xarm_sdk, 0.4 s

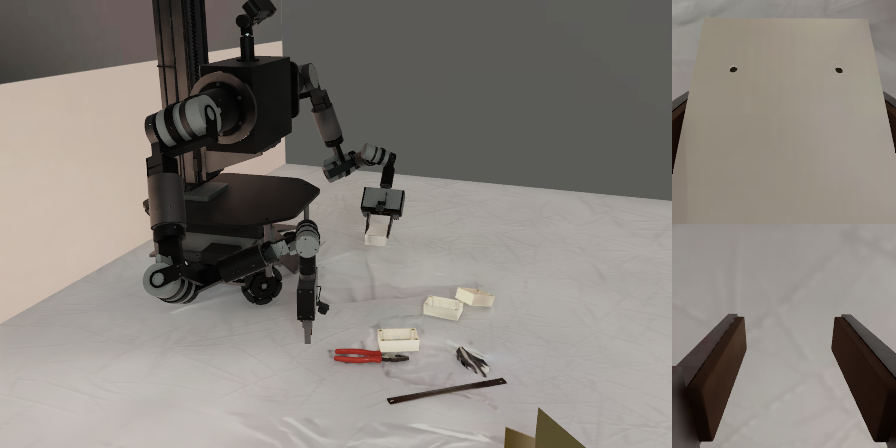R 406 -467 104, 0 0 -100, 24 -97 0, 36. L 466 123 178, 0 -71 -71, -100 0 1, 67. Base. Camera 862 -1857 947, -25 91 -34, 96 26 0
right.set_servo_cartesian([405.5, -466.7, 103.6, 179.8, 0.2, 13.7])
right.set_gripper_position(417)
left.set_servo_cartesian([465.8, 123.0, 178.2, 179.5, -45.1, -89.6])
left.set_gripper_position(774)
base.move(0.0, 0.0, 0.0)

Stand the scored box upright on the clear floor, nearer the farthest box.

right.set_servo_cartesian([405.4, -466.9, 103.7, 179.9, 0.1, 13.7])
left.set_servo_cartesian([465.9, 123.1, 178.2, 179.5, -45.0, -89.5])
left.set_gripper_position(595)
base.move(16.8, 10.0, 0.4)
